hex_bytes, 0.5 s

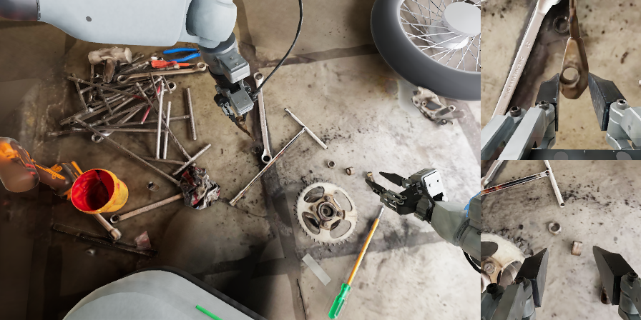R 342 579 135, -30 72 62, 89 -2 45, 43. L -2 599 308, 18 96 -21, -86 5 -51, 25. Camera 704, 0 95 30, 100 0 0

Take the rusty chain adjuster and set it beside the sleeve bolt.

A7367589A9DD7585D7903A4D6B58188DA90E57DFFF
